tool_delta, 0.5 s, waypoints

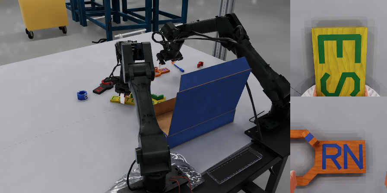R 109 569 1292, -25 86 44, 86 0 51, 83. L -96 611 1008, -13 99 3, 24 0 97, 40. Camera 625, 0 51 86, 100 0 0

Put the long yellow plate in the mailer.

R500500500500500500501 L509502461495502499489
